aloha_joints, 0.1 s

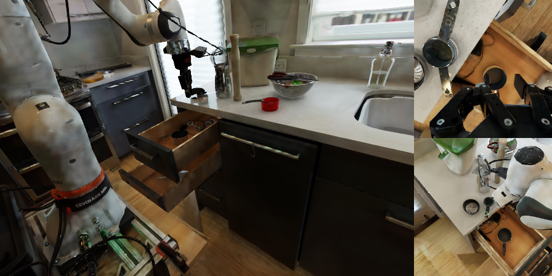R joints -4 1 16 -126 -4 128 -111, 524 98 87, 1 -6 -100, -82 -57 3, 40. Camera -64 -567 365, 61 61 -51, 65 -75 -13
[-0.075, 0.019, 0.281, -2.199, -0.072, 2.235, -1.938, 0.46]

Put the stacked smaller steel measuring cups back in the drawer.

[-0.040, 0.050, 0.314, -2.169, -0.063, 2.250, -1.909, 0.46]
